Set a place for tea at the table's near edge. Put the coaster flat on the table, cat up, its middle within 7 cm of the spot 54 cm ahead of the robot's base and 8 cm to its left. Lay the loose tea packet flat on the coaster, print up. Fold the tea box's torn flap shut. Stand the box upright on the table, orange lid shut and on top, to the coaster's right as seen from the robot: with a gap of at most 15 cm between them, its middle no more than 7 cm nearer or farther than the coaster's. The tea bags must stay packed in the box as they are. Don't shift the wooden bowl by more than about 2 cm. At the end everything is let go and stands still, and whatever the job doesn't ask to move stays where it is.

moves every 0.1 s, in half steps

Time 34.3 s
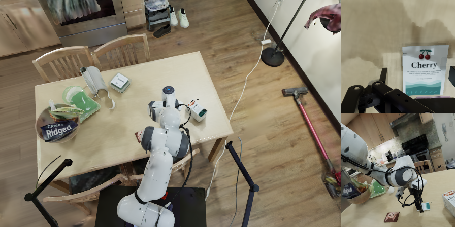C563 R501896445500600499454501589086e497762349

R499518523506498500460
R500514518504498498460
R501506511503498500470
R503502505501498498479
R504508495498500499487
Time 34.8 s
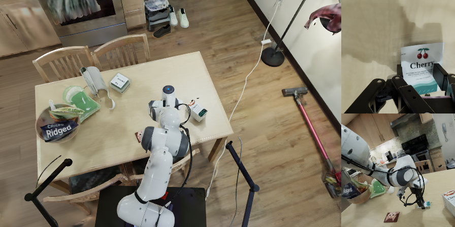C563 R501896450500600503454497589047e497764350

R502516486
R499518483
R499518483
R499516483
R499508483494498500500
R499498483492498501500
R499492483492498501540
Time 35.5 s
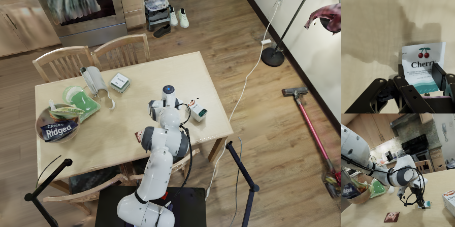C563 R502896450500600503454497589046e497764350

R499484483492498501540
R499482483493498502540
R499478486494498500531
R499478483494498500523
R497480482493498502514
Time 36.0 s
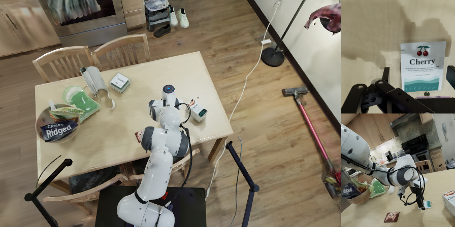C563 R502896450500600503454498589085e497764350

R497480482493498502506
R497480482493498502500
R497480482493498502500
R497482479493498502500
R497482482494498500500
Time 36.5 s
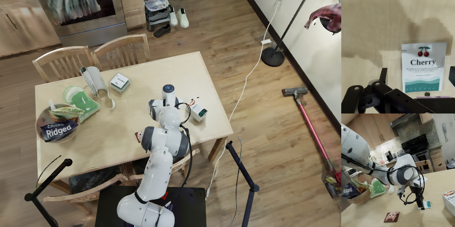C563 R501895449500600501453499588088e497764350

R499484486
R499490489
R499496489
R499502492
R500502494
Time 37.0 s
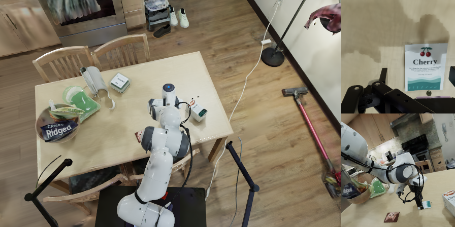C563 R501893448500600500453500588088e497762349

hold
hold
hold
hold
hold
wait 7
